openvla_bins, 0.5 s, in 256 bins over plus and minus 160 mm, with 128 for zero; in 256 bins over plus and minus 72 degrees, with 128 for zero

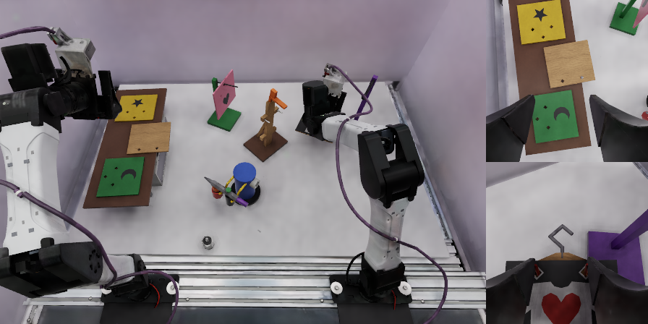R 283 -186 966, 48 -49 73, 87 35 -34, 59. L -330 -135 681, 9 -37 92, 100 5 -8, 64. Camera 827, -3 -54 -84

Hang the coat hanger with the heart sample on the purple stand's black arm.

121 168 106 130 123 123 55 128 128 128 128 128 128 187
